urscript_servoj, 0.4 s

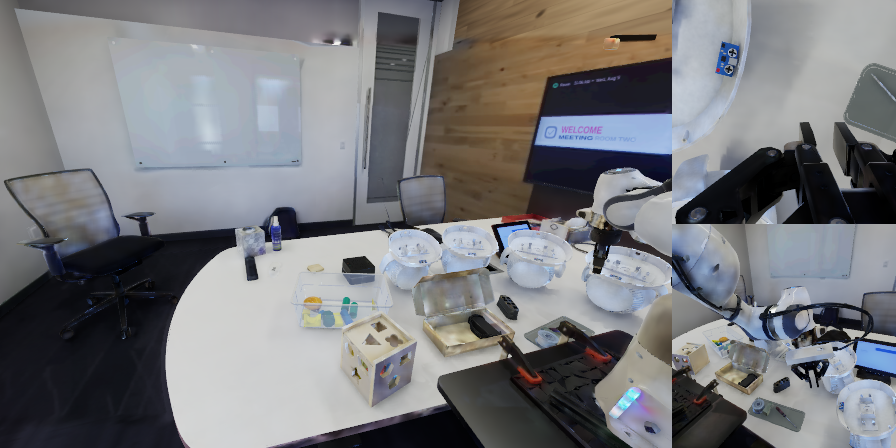R joints -108 48 59 -119 -77 133 -28, 364 -477 216, -1 -24 -97, -45 87 -21, 21. Camera -150 634 655, 89 -29 -35, -29 -96 3
servoj([-1.8874, 0.8397, 1.0340, -2.0806, -1.3429, 2.3142, -0.4919])
rq_move(196)

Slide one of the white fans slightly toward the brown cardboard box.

servoj([-1.8292, 0.8527, 0.9566, -1.9993, -1.4767, 2.4121, -0.0913])
rq_move(197)
